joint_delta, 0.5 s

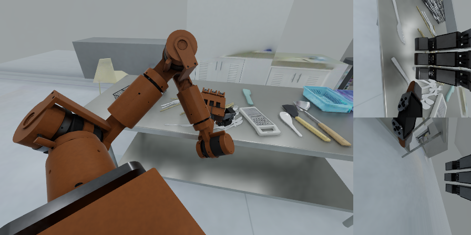R joints 109 -81 -140 -45 -98 95 148, 501 -437 -225, 58 13 -80, -15 99 5, 114, tips -129 -30 147, -227 -163 111, -204 -195 108, -176 -221 95. L joints -34 90 -133 112 -46 -119 46, 602 434 52, 9 6 -99, 10 99 7, 14, tips -134 70 119, -115 87 116, -88 109 112, -64 132 104. Torso joints 385. Base. Head 53 35. Camera 57 44 513, 50 65 -57, 80 -60 0

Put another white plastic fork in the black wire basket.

Rt500500500i501500500m501500501r500500500 L522501520494525520490510t500497504i492509505m491511508r490511505 B500500500 E499500
